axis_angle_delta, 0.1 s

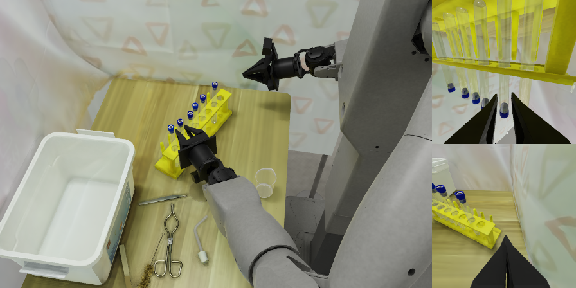R 354 -247 134, 93 -3 -36, -2 -100 4, 0. L 502 -7 138, 61 -79 -10, 79 61 1, 23. Camera 318 697 1002, 8 -61 -79, -99 -13 0

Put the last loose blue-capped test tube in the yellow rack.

right position: 0.0 0.0 0.0
left position: -1.2 1.6 0.9; rotation: -0.89 0.26 0.38 0.4; gripper: 2.6
